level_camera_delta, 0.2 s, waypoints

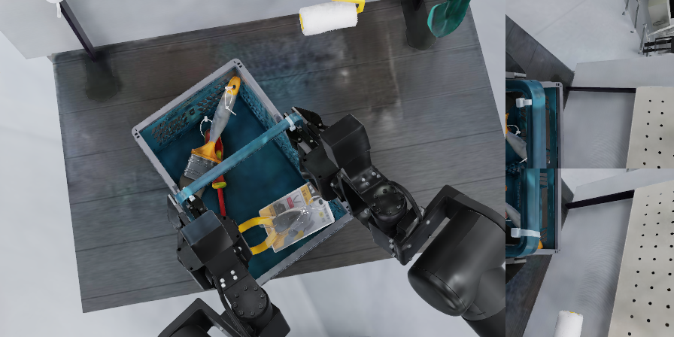R 61 898 258, -51 47 72, 81 0 58, 7. L -97 906 144, -50 47 72, 82 -1 57, 8. Camera 1133, 0 98 21, 100 0 0

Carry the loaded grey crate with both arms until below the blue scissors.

R500508499500500500493 L500506500500500500492
